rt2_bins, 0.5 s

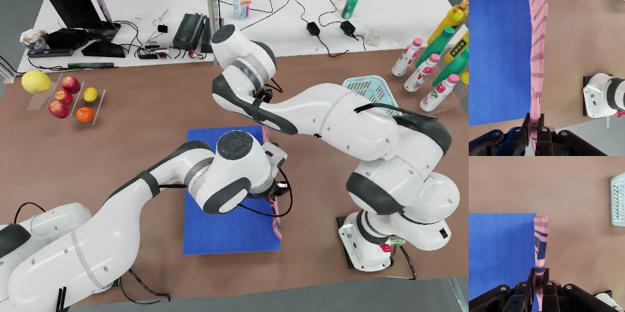R 386 -137 340, 0 -31 -95, -1 -95 31, 12. L 59 -134 349, -1 -30 -95, -2 -95 30, 12. Camera -193 -24 1134, 45 -1 -89, -7 -100 -2

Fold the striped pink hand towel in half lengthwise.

0 129 209 77 139 129 129 254 130 208 77 138 129 129 255
